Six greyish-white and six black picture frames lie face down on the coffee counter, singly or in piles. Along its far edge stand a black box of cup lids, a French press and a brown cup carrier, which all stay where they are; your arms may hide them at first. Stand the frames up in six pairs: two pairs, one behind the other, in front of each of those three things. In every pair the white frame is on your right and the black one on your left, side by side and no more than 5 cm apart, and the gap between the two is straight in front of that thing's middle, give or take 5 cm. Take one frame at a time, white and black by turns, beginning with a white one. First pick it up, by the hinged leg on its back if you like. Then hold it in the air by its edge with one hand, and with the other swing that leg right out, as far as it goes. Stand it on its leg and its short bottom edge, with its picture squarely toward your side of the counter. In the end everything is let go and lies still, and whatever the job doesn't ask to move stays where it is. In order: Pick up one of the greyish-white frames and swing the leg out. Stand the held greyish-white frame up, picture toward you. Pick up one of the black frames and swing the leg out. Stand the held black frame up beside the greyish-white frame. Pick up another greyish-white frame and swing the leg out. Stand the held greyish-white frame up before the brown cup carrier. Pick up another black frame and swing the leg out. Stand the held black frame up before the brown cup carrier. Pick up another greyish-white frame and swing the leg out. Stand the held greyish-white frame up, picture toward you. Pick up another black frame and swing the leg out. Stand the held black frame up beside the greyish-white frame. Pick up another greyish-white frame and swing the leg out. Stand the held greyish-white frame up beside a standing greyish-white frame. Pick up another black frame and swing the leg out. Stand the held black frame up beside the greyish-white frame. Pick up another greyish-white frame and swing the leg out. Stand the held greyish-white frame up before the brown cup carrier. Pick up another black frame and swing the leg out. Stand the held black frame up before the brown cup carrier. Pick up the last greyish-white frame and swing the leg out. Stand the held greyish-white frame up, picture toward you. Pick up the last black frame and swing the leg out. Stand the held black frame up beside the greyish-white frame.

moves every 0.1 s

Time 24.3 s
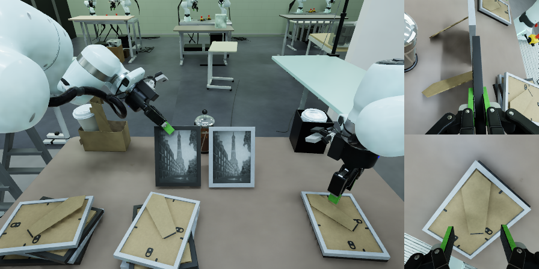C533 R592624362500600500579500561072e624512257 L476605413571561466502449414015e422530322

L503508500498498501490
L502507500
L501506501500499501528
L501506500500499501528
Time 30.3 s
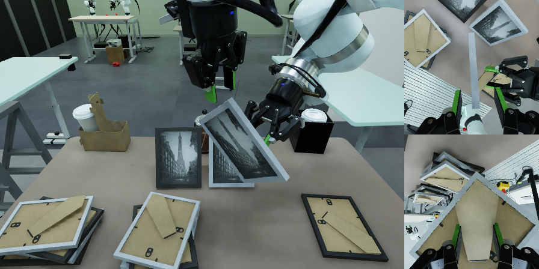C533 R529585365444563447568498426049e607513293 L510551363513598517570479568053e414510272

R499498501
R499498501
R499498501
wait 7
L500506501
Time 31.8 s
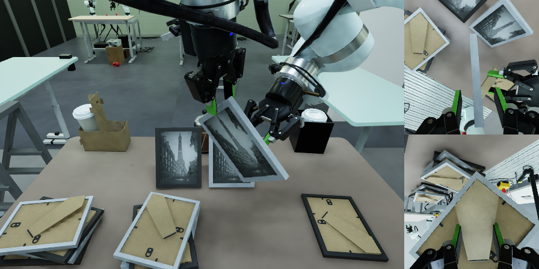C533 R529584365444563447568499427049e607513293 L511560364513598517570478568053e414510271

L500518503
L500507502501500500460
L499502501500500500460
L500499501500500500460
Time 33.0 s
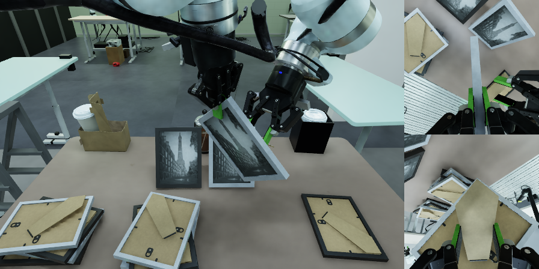C533 R531581367458582462567500426049e608511286 L511563365514597518569477568015e413510271

R506487504521501479490
R504487503520501480490
R503488503518501482490
R501491502513500487490
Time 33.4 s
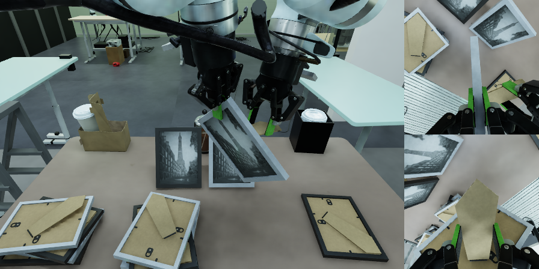C533 R533576369482597487566502425049e610510278 L510563365514597518569478568015e413510271

R501494501508500491490
R500498500503500497490
hold
R499500499501500500523
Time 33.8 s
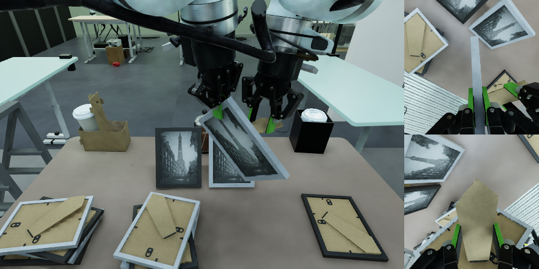C533 R534575369487599491566502425049e609510276 L511563365514597518569477568015e413510271

R499499499501500500523
R502494502501500500523
R506490505500500500516
R513484510500500499507 L494499501499499502490
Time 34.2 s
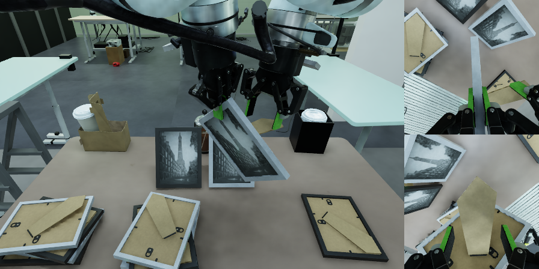C533 R535572370487599492566503425072e610510276 L511564365513597518569478568015e414510271

R515480513 L489501502498497504490
R513482511 L474504507494494509490
R510487508 L465506510491491513490
R508498504500502499500 L452507514488488518490
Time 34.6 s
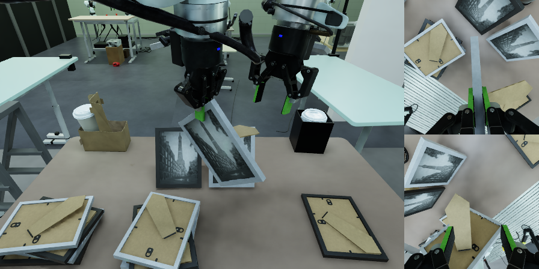C533 R539565374487599492566503425072e610510277 L498566368498600509564495577015e417511276

R509504500500504499500 L448505515488486520490
R519516494499512498500 L445506515488486522490
R529524491499519497500 L446505517490486522490
R540536487499525496500 L447507519491487523490
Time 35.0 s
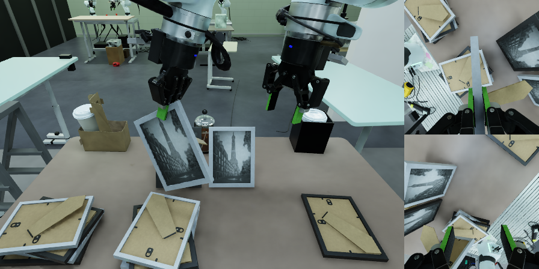C533 R548572371489599492548498412072e613510272 L475570374467594490543525587015e424514288

R543543484499530495500 L448509521492487522490
R544548483500532495500 L449514526493488521490
R542549483500532495500 L450518530494490520490
R540549483500532495500 L453523535495492519490
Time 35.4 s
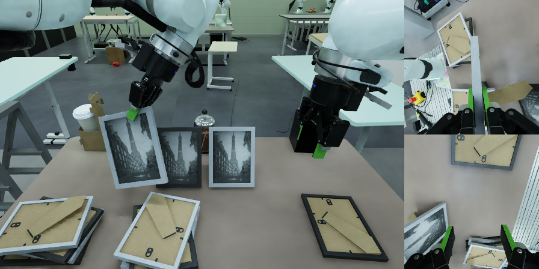C533 R566590364492600494502494400072e617511258 L453577385444578474518543589015e432521303

R539550483500532495500 L456527538496493517490
R538550484502532496500 L459531541497495513490
R539550483502532496500 L461533543498496511490
R540548482502533496500 L469534540499497508490
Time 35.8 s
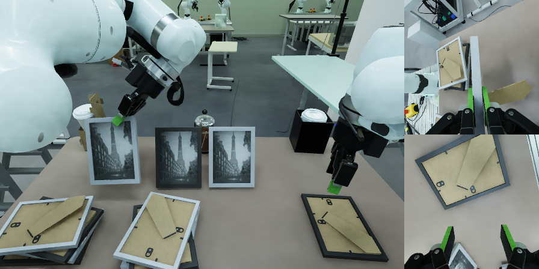C533 R582611357496600497454496411072e617514247 L436591402433566466503548588015e437531318

R540546482501533496500 L475534537498498506490
R535539485502528496500 L485528526499499503490
R530533487502524497500 L489521518
R519519492501515498500 L497510507
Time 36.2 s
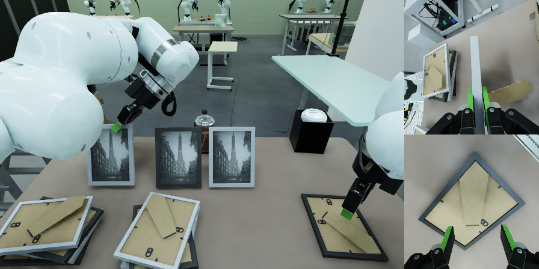C533 R595626351499600500423499436072e613516240 L430603412430563465500548588015e439541327

R511511495501508499500 L499505502
R503502500500503499500e490501498
R502501500e491501498
hold
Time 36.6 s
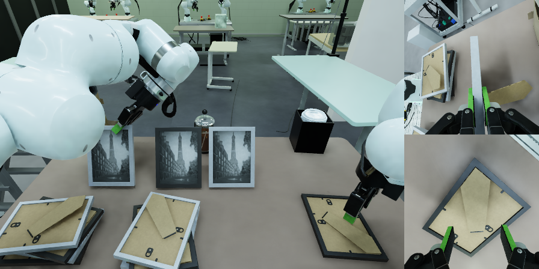C533 R597627350500600500420500440072e611516239 L430604412430563465500548588015e439541328

hold
hold
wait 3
L500501501499500501490
L501502501
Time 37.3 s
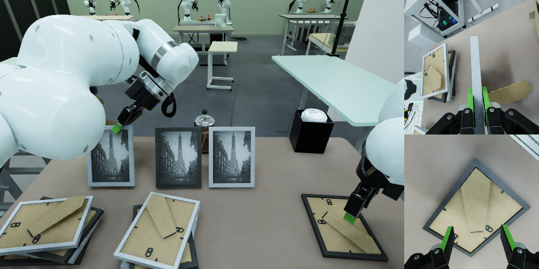C533 R597627350500600500421500439072e610516239 L430604412430562464499549587015e439542328

L501504502498499501490
L501504502
L501502502499498500490
L501502501
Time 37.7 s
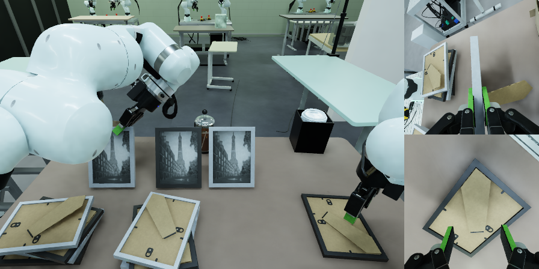C533 R597627350501600500421500439072e610516239 L430605413430561462498551586015e440545330

L500500500500499500528
L500500501500500500528
L505495504500500500528
L511491507500500500518
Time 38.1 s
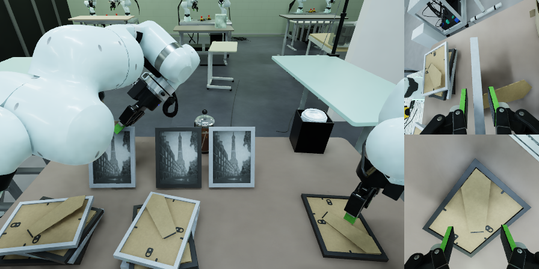C533 R597627350501600500421500439072e610516239 L431604414431561462497551586039e441547331

L518483507499501499507
L520477506499503497500
L514476501499504493500
L507480496498504491500
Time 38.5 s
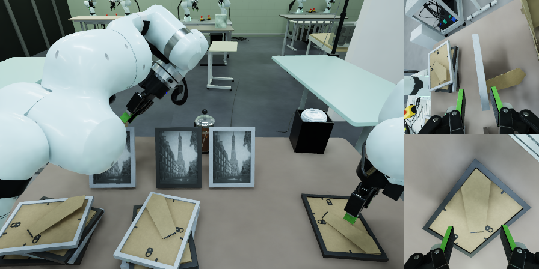C533 R597627350501600500421500439072e610516239 L438595415433565464505552585042e443551333

L500491494498503492510
L498498496499503494510
L499503498500502498509
L500502499
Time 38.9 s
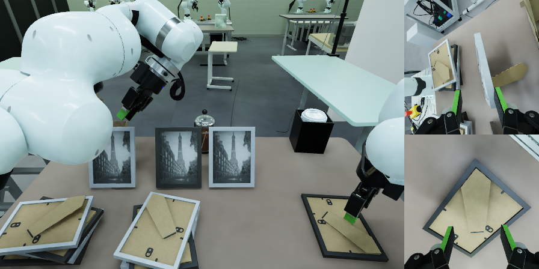C533 R597627350501600500421500439072e610516239 L438593413436569465511553584052e441545329

hold
hold
hold
hold
R500506499
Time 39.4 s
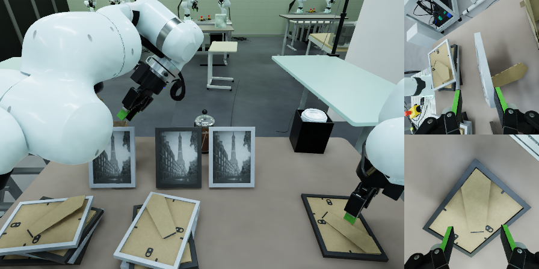C533 R597627350501600500421500439072e610516240 L438593413436569465511553584052e441545329

R500512499
R501525499
R501533499
R501534499e489493524
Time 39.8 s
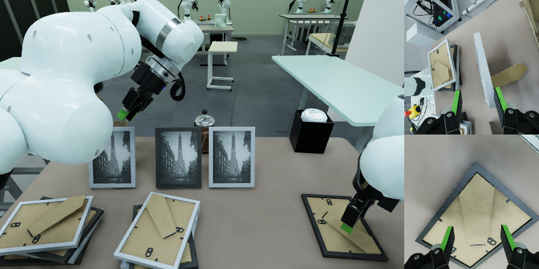C533 R598637349501600499421500439072e610514246 L438593413436569465511553584052e441545329

R500530499500501501500e487494523
R500517500
R500510500
R499502500
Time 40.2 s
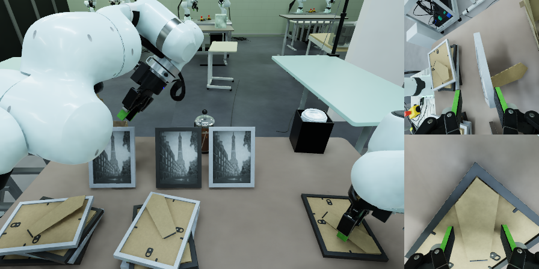C533 R598644349500600499420499440072e607513252 L438593413436569465511553584052e441545329

hold
R499500500500500500460
R499501500500500500460
R499500500500500500460
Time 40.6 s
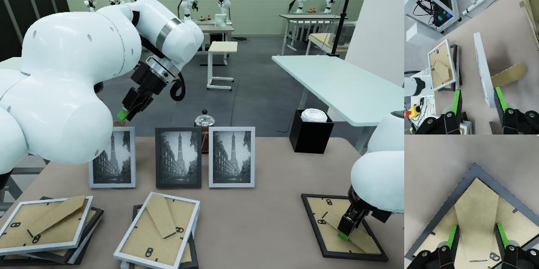C533 R598644350500600499420500440054e607513252 L438593413436569465511553584052e441544329

R500500500500500500460e492501499
R500499498500500500460e492502495
R500496498500500500460
R500485500502500502460
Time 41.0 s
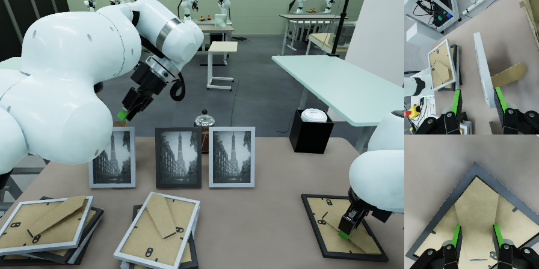C533 R598643350500600500420500440049e605514249 L438593413436569465511553584052e440544329

R499474503504500503490
R498458506506500505490 L501499499500500499500
R497451507506500506490 L501498498499501498500
R490446511507498508490 L506491494498503495500
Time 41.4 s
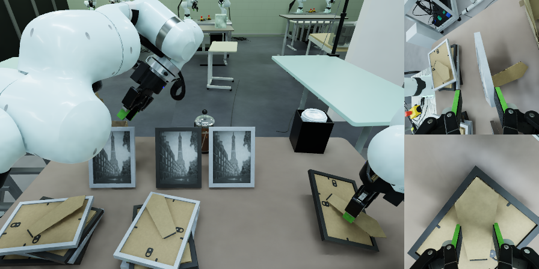C533 R597627353493599509420499440049e607518236 L439592413437570466513553584052e440543328

R484447511507496508490 L510486490498504492500
R467454510506492508490e505509484 L516477485498506488500
R456460507505488508490e508504492 L518473481497508485500
R442469505504485510490 L518471480497509484500
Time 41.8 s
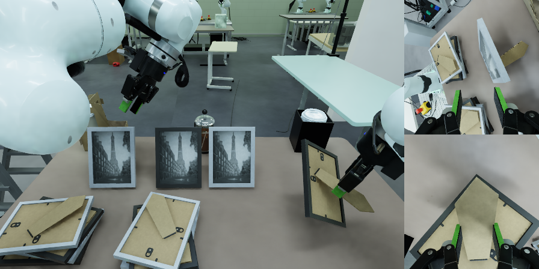C533 R582609356480597515429496429049e610521230 L445582407447579469531552580052e437534322

R437472505504484510490 L517471480497509485500
R434475504503483511490 L516472481498510485500
R434474506504483511490 L516471480498511485500
R434476505503482512490 L515470479499511484500
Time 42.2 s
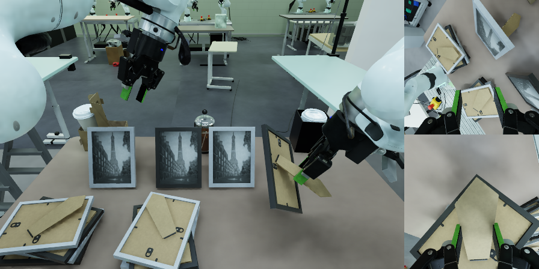C533 R555599357462592512451491414049e616517237 L453569399461588474553545572052e431525312

R434476505502482511490 L514470479499511484500
R434475506501483511490 L514472480500512484500
R434474506500483512490 L513472480500512485500
R434474505499483512490 L513472479501512484500
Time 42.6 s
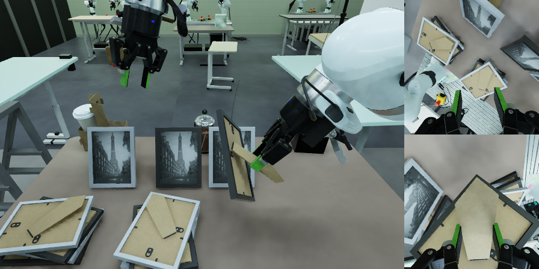C533 R527590358446584501476486404049e616512253 L459556390478595480573530561052e425518301

R435474504499482512490 L512472478502513484500
R435471505498482511490 L511475477503514484500
R435470504497483511490 L511476476503515484500
R440470505497484510490 L511480476504515483500
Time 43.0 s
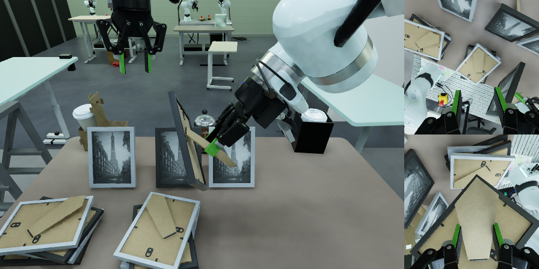C533 R500580359436575484503481402049e609510272 L464545381497599488589508544052e418512287

R444471504497485510490 L510482476505515483500
R460477503498489507490 L507487478505513486500
R472482503498492505490 L506490482504510489500
R489490501499496502490 L504496491502506493500
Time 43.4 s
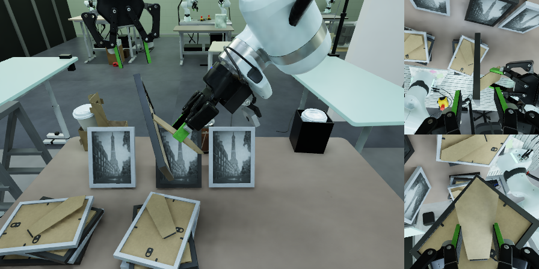C533 R485573360433569472519479404049e603512284 L467539372513599494595490529052e412510275

R496494499 L503499496501503495500
R501497500
R501497500
R501497500
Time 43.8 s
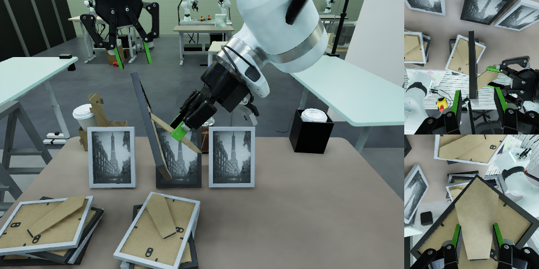C533 R485573360433568471520479404049e602512285 L467539372515599495595487527052e411510273

R501497500
R500497500
hold
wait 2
L500505499
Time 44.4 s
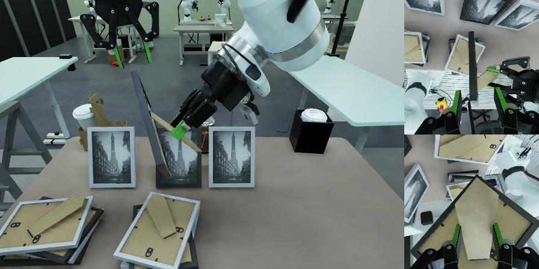C533 R485572360433568471520479404049e602512285 L467539372516599494595486527052e410510272

L500511498
L500521497501500498500
L500527496501499497500
L500526495501499497500
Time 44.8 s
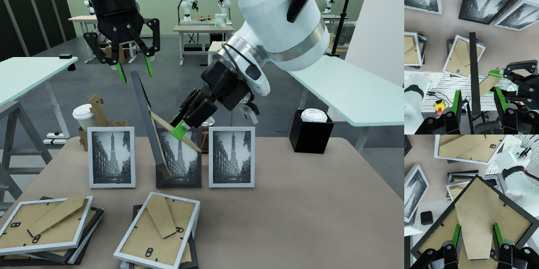C533 R485572360433568471520479404049e602512285 L467547371518598495595484527052e408510269

L501521497
L501511499501500499460
L501505499500500499460
L500500499500500500460
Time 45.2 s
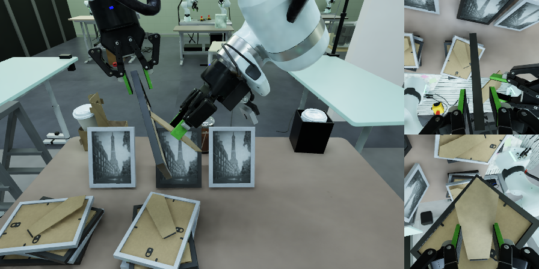C533 R485572360433568471520479404049e602512285 L468552370520598495595482527033e407510266

L499500499500500500462
L499500499500500500473
L499500499501500500484
R502499501501499496490 L499500499501500500486
